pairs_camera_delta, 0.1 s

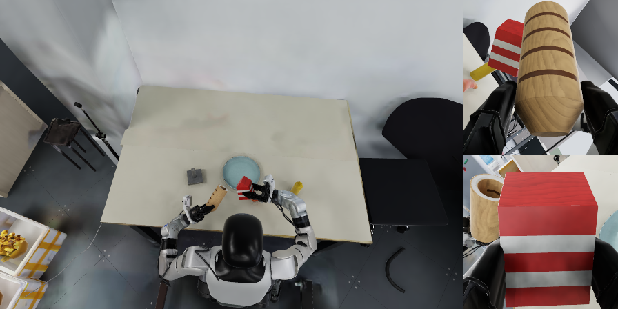R 62 149 1104, -95 -20 23, 30 -44 85, 53. L -78 203 1075, 85 -50 -17, -13 10 -99, 48. Camera 1193, 2 -47 -88

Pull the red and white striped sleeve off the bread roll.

R: position x=+7 y=+7 z=+7 rotation rx=+2.8 ry=+6.8 rz=-8.0 grip=-7 | L: position x=+0 y=+0 z=+0 grip=-2
